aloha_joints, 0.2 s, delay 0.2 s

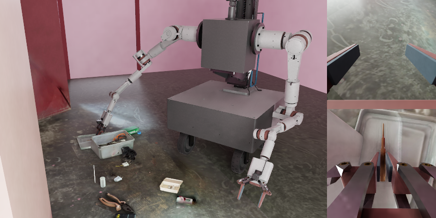R joints 91 -34 -112 -55 71 25 -2, 398 -803 44, 47 -19 -86, -36 -93 0, 10. L joints -80 -89 101 -102 12 47 -19, 639 401 175, 73 1 -69, 4 -100 3, 78. Torso joints 31. Base. Camera 1656 725 955, -75 -56 -34, -60 80 0
[-1.402, -1.546, 1.764, -1.780, 0.212, 0.815, -0.329, 1.00, 1.583, -0.588, -1.950, -0.954, 1.240, 0.445, -0.035, 0.12, 0.031, 0.000, 0.000, 0.000]

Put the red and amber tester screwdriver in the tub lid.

[-1.402, -1.546, 1.764, -1.780, 0.212, 0.815, -0.329, 1.00, 1.603, -0.612, -1.966, -0.910, 1.268, 0.428, -0.081, 0.00, 0.031, 0.000, 0.000, 0.000]
